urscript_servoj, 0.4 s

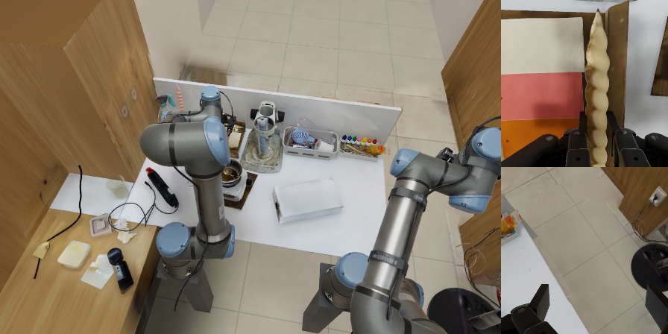R joints -106 -55 -111 -77 82 15, 286 -561 416, 40 -26 -88, -55 -84 0, 88. L joints -77 -105 -113 -52 90 103, 536 290 64, 0 0 -100, -100 1 0, 19. Camera -382 -25 1265, 56 9 -82, 17 -99 0
servoj([-1.8505, -0.9625, -1.9362, -1.3380, 1.4342, 0.2575]) # right
rq_move(0) # right
servoj([-1.3518, -1.8363, -1.9716, -0.9071, 1.5653, 1.7896]) # left
rq_move(201) # left

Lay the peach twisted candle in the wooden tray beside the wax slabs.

servoj([-1.3518, -1.8297, -1.9686, -0.9166, 1.5653, 1.7896]) # left
rq_move(157) # left
